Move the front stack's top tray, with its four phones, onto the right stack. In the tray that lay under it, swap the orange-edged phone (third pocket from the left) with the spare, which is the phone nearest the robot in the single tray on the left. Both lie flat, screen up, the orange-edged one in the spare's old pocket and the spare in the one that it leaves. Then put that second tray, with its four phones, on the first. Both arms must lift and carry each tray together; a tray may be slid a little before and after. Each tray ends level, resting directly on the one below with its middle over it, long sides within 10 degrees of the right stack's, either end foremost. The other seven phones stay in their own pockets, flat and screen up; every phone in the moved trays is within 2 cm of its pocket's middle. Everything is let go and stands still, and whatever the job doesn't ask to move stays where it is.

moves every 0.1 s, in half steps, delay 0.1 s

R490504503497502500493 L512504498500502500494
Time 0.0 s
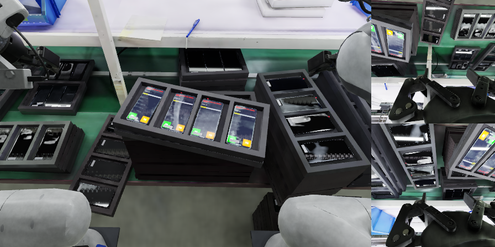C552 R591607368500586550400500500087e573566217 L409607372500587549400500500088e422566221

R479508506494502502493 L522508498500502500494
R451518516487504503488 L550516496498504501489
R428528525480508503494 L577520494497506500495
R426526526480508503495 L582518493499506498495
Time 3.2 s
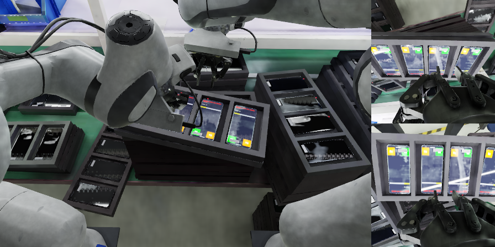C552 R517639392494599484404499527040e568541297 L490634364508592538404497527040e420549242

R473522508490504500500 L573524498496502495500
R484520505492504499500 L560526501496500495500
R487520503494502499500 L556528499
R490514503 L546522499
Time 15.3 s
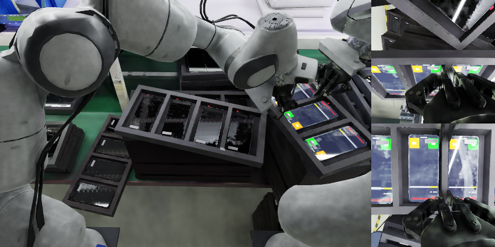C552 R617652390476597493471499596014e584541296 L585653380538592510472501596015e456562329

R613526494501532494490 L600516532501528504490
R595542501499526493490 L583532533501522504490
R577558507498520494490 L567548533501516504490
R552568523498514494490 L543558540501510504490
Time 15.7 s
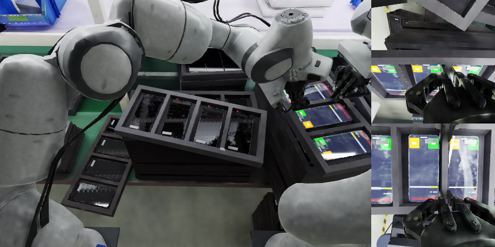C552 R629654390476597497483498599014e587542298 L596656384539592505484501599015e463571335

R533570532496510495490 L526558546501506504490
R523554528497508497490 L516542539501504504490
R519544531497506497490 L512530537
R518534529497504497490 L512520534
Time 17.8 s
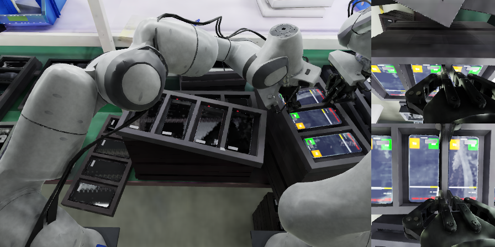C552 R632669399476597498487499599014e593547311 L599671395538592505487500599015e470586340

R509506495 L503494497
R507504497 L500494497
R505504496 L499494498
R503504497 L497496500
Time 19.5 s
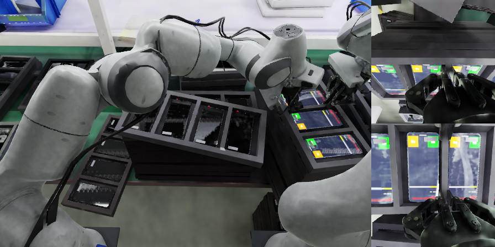C552 R633671399477597497488500599014e593547312 L600671394537593505487500599015e471586340

R503522500 L497524503
R503520500 L497522503
R503522500 L497524503
R503522500 L497524503
R503522500 L497524503
R503516503500498500528 L498518504500500500528
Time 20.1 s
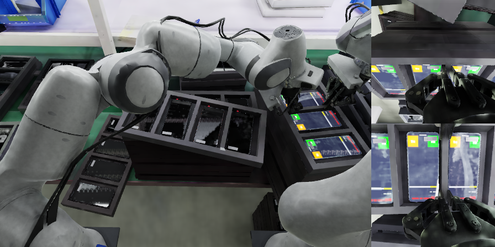C552 R633672399477597497488500599014e593548312 L600672394537593505487500599015e471587340

R503512503500498500528 L500514503500500500528
R503508503500498500527 L500510503500500500528
R491502502500498503518 L500508500500502500519
R485496504498498504510 L501506494498502501510
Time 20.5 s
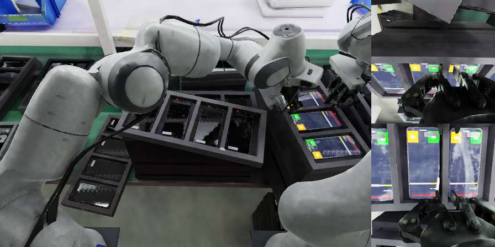C552 R635672399479598498489500599036e594548312 L600671395537593505486500599036e471587340

R483490504 L500504490
R481474505 L500490487
R480456503 L502476486
R477460500 L493476485
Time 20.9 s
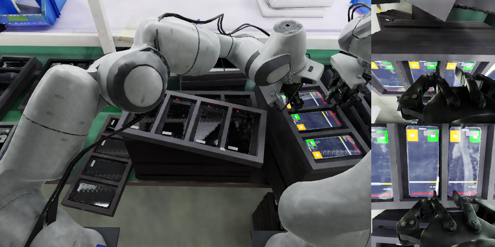C552 R636671399480598499488499599042e593547312 L600668396537593506486499599043e471585340

R475470497497498505500 L485478484
R471474495497498505500 L462476482
R464476493495500507500 L441470478493502501500
R462478494495500507500 L442480475494502502500
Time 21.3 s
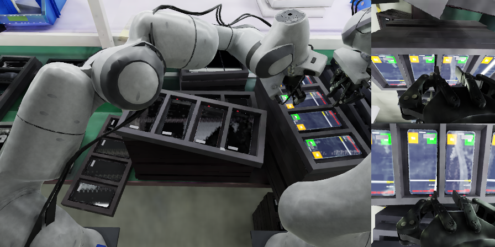C552 R636666400480598500488498599042e592546310 L598661398537592508485498599043e469582339

R445462493495496507500 L427480466493496503506
R430446492495494507500 L418482458491490505506
R430448492495494507500 L430492454491490505506
R418448484495484507500 L425502448488478507506
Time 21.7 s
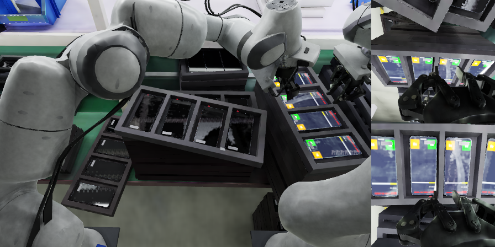C552 R634661400480598499487498599042e591545307 L590654398536593507481500598048e462574337

R409452473493474508500 L422512442486468508500
R400466462491460508500 L417520435483458511508
R396480453492448509500 L412522435483454511500
R396490447492442509500 L409520437483450511507
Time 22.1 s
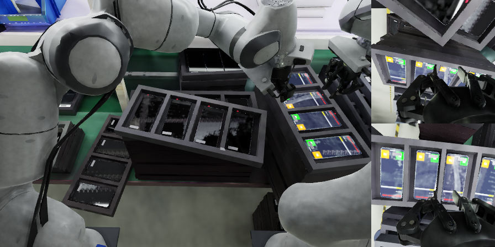C552 R625654398480598495475500597042e588543303 L580652392531595507465505593055e457565333

R398496443493440511500 L406520440483450511500
R400498442495438509505 L404518441484448513507
R400496442495438509505 L403518442484448513505
R401494441495438509505 L403518442484448513508
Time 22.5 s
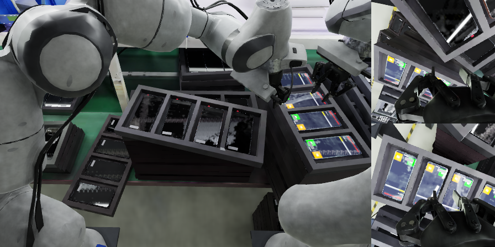C552 R615654393481597487450501587045e584541299 L570652385524597506441509581063e453557326

R400492439493438511500 L404516441484448513500
R402492438492436509500 L404516441483448511507
R403492439492436509500 L405514443483450511500
R403494439492436509500 L405514443483450511507
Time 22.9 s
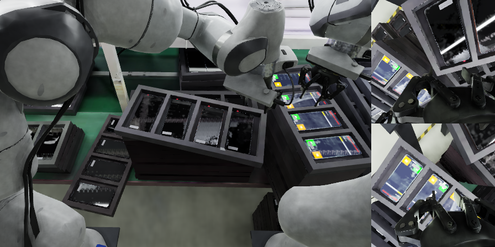C552 R604653386484597480427502568048e581540295 L558653379517599504422511561071e449551318

R407494441493440511500 L411514446483452511500
R427494451495454509500 L432514457488464507500
R435494454493460508500 L444522463489470506500
R442494457493464508500 L454528465491476505500
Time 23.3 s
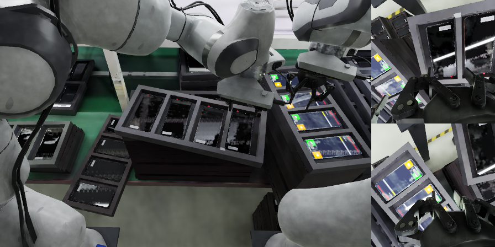C552 R594652381489596475411502546048e578539290 L546652372510599501408509539077e446547311

R445496460493466508500 L461532470493480503500
R451496465495474507500 L470536475493486501500
R459496468495480507500 L479536481494490499500
R465496472495484507500 L487536484496494498500
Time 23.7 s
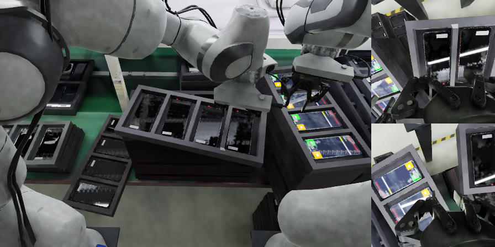C552 R590652379492596473407502536048e577539288 L542655370507600499405507531077e445545308

R466498473495486507500 L493536488
R468498477495488507500 L497532490
R470498478495488507500 L502534493
R472498478495490507500 L503534495
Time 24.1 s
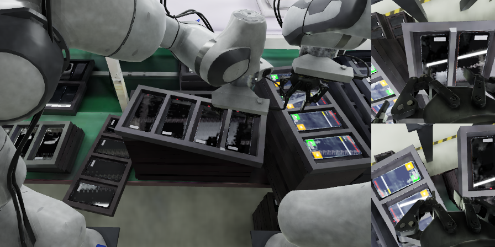C552 R589652378492596473406502533048e577539287 L540658369506600498404506529077e445545308

R472498478494492505500 L506532495
R474498480494492505500 L506528495
R474498480494494505500 L507524497
R478498485497494505500 L510524497
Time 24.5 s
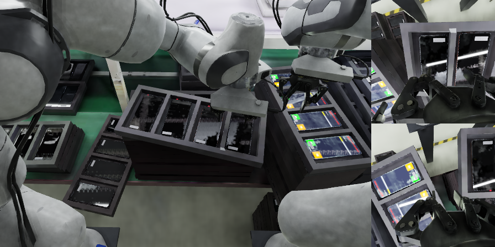C552 R588652377492596472405502531048e576539287 L539659369506600498404506529077e445545308

R484498490 L510522497
R491498495 L510522497
R495498497 L507520497
L506516495
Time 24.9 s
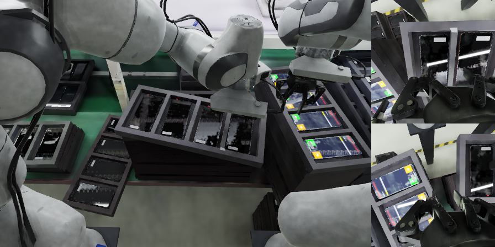C552 R586652375492595470404501528048e576539286 L540661369507600498404508528077e445546309

L505508496
L506502498
L503498500
L501496502
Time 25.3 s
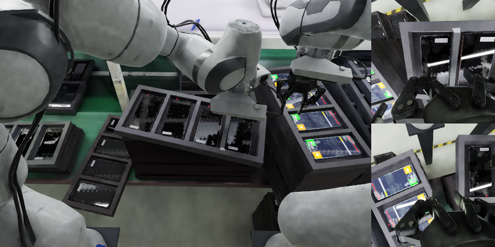C552 R586652375491595471404500529048e576539286 L540662368508600498404509528077e445546309

L501496502
L501496502
L501496502
L501496502
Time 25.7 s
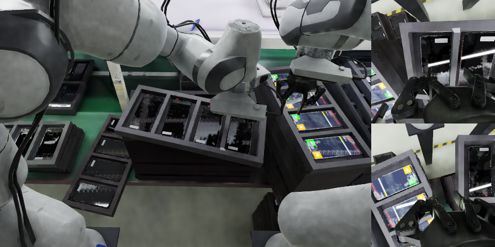C552 R585652375491595471404500529048e576539286 L540662368509600498405509529077e445546309

L500496500
L500496500
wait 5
L497500497
L498502494
L498504491498498501500
L497504490
L497514490
L497522493
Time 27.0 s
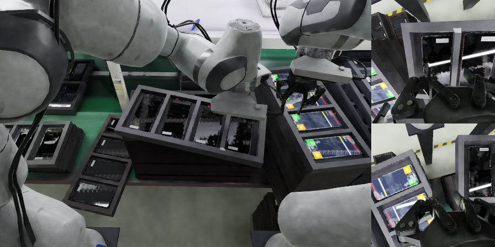C552 R585652375491595471404500529048e576539286 L541662368509600497405509529077e446546309

L497530493
L498538494
L500538497
L502536499
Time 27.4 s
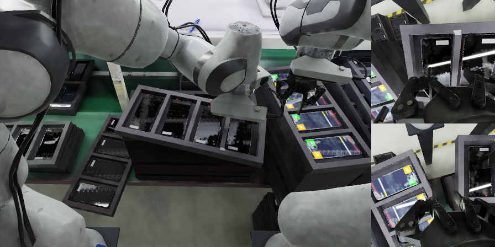C552 R585652375491595471404500529048e576539286 L541664367508600496405509529077e446546310

L501528502
L500522503
L500518503
L501516502
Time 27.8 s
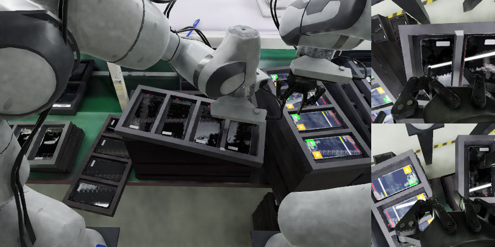C552 R585652375491595471404500529048e576539286 L541666366509600496405510529077e447547311

L507514499
L514510499
L522506495
L526502497
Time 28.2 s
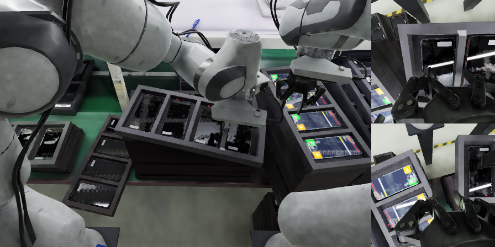C552 R585652375491595471404500529048e576539286 L542668365508600497405509529077e447547312

L523498500
L519498505
L518498506
L517502505
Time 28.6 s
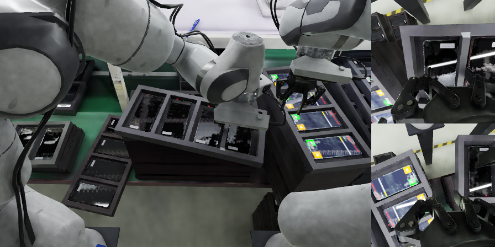C552 R585652375491595470404500529048e576539286 L543668365508600497405508529077e448548312

L515504506
L513510507
L511514507
L511514507
L506510508
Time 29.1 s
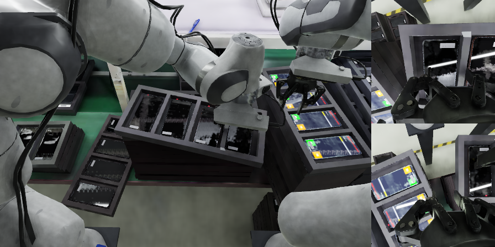C552 R585652375491595470404500529048e576539286 L543670365508600497405509529077e448548313

L503506507
L503502507
L502500506
L502500506
L502500506
L502500506
L502500506
L502500506
L502500506
L502500506
L502500506
L502500506
L502500506
L502500506
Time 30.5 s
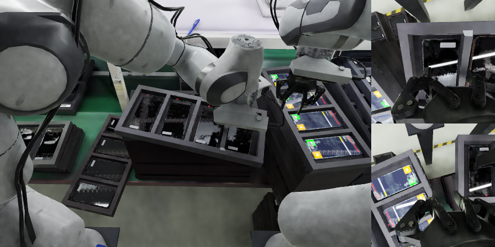C552 R585652375491595471404500529048e576539286 L543670366508600498405509528077e448548314

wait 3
L493504501
L487508503
L478510505
L471512508
L463512509
L455514511
L449514513
L444514514
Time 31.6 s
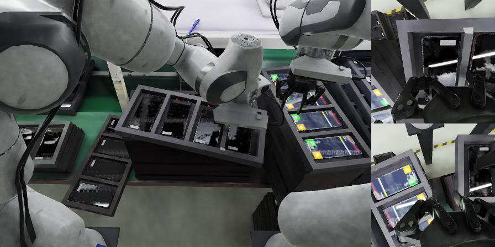C552 R585652375491595471404500529048e576539286 L543670367509600498404509528077e448549314

L440514512
L438516512
L433516510
L437518507
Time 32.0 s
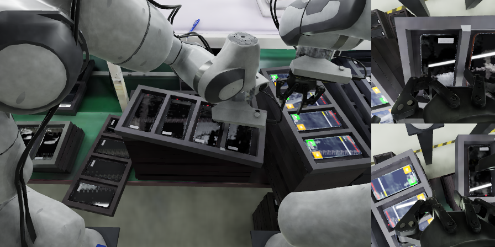C552 R585652375491595471404500529048e576539286 L542670368510600498404510527077e448548314

L435518506
L436520503
L437520502
L437520502
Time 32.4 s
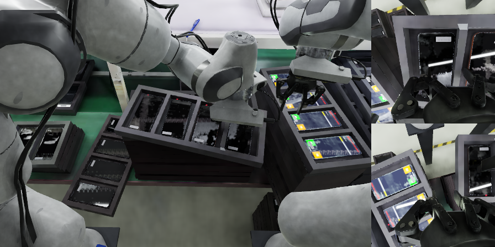C552 R585652375491595471404500529048e576539286 L541669369510599498404510527077e447548313

L440522502
L442522501
L442522501499504506500
L442522501499504506500
L442522501499504506500
L442522501499504506500
L459510494499504506500
L478500489499504506500
L484486487499504506500
L490474485499504506500
L489466486499504506500
L489460486501504504500
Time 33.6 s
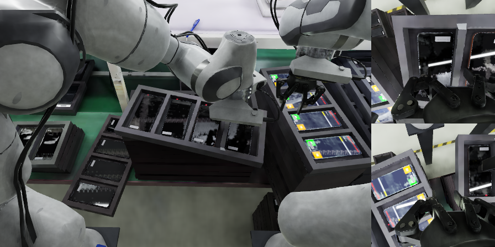C552 R585652375491595471404500529048e576539286 L541669369510599498404510527077e447548313

L480452488508504507500
L473448488515504509500
R490500503 L458450493526506513500
R479502506500500503500 L447456494535504515500
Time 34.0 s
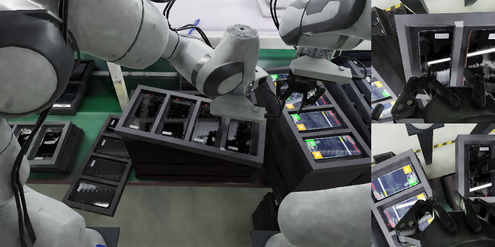C552 R585652375491595471404500529048e576539286 L541663371509600503405507529077e446546310

R452504513499500506507 L434464494542502517500
R427506520500502510507 L429470495547502517500
R433504518500502510505 L444478491534500511500
R422506521502502512500 L447482491530500509500
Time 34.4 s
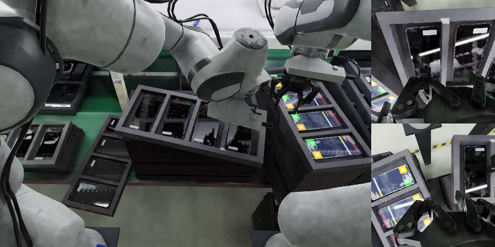C552 R580652376490595470404499528056e576539287 L535660373501598521405495532077e444544304

R413506526503502513500 L448482496532500508500
R409506527503502513500 L448484498532500508500
R402508528503502513506 L448484496532500508500
R399508530503502513506 L449484494532500508500
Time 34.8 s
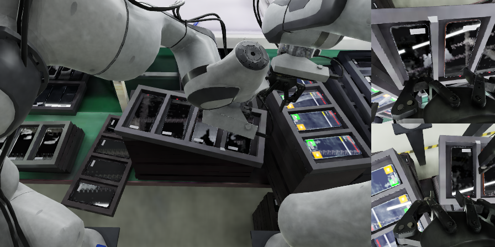C552 R568653379485595471404494528057e575539290 L530659375497593537406484531077e442542299

R403508529503502513500 L451486493531500506500
R401508530501502514500 L455490492527500504500
R399508530503502516500 L458496490522500505500
R406508529501504514500 L463498489518500503500
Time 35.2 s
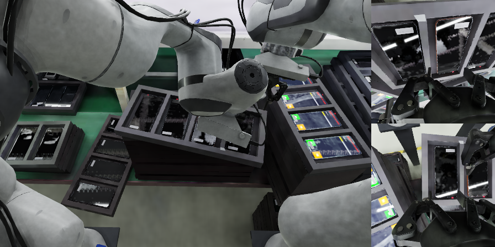C552 R556654382481594472404489527061e574540293 L526658377494588548407478529077e441541297

R403508529501504514505 L470500485512500503500
R403506529501504514505 L475502484508500501500
R404506528503502513500 L479500483506500501500
R412508524502502512500 L482498484
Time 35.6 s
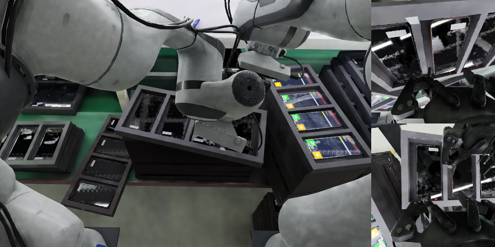C552 R544655386475593472405483527067e573540297 L524659377493585553408474529077e441541296

R424508520502502512500 L485496484
R436508516500504510500 L485496484
R446508513502504509500 L485496484
R458506511501504507500 L486496486
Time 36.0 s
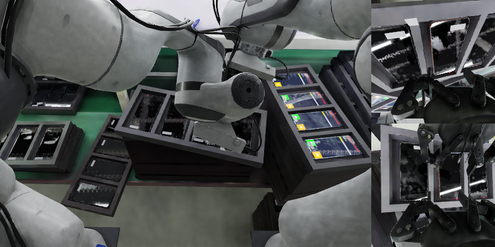C552 R533656388472592473406479527067e572541300 L524659377493584553408474528077e441541295

R464506506502504506500 L488494489
R468506502501504504500 L492494493
R469508499501504504500 L496496498
R469510497501504504500
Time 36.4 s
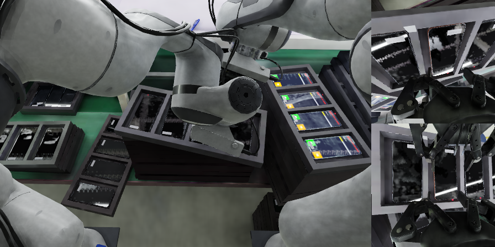C552 R530657389471592473406478527067e572542302 L522659375493584554408474528077e440541293

R473508498501504504500
R478510495 L503504503
R484510493 L503504503
R485508491 L503504500
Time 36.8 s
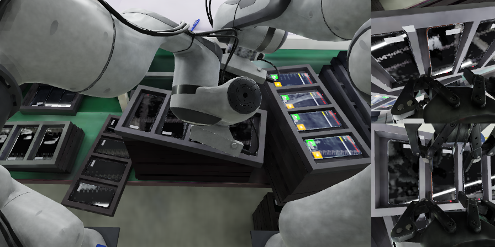C552 R528658389470591473406477527067e571542302 L522658375493583555408474528077e440540292

R487506493 L503504500
R487504493 L504504499
R489504493 L504504499
R489504493 L504504499
R492504493 L503504500
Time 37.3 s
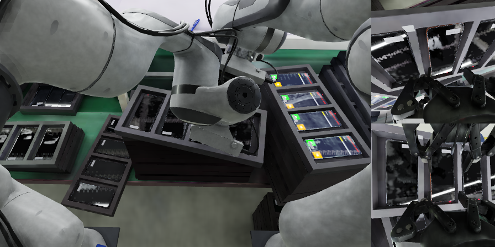C552 R527658389469591473407477527067e571542303 L522658375493584555408474528077e440540293

R497502493 L503502500
R501498494
R503496497 L504498502
R504494499 L503498503
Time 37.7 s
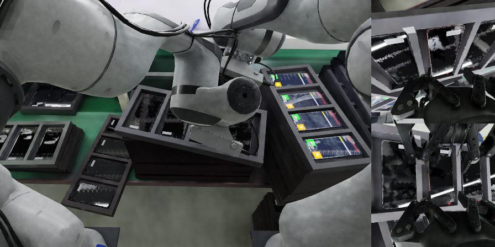C552 R526660388468591473407476528067e571542302 L522659375493584554408474528077e440541293

R502494499 L504498502
R502496499 L503498503
hold
hold
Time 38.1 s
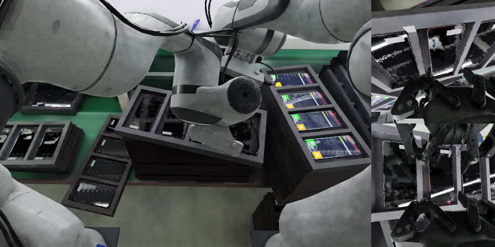C552 R526659388468591474407476529067e571542302 L522659375493584554408474528077e440541293

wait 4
R499502498500498500500
R496502495500496500500
R497504493500494500500
R497504493500492500500
R498512494500492500500 L493510501500498500500
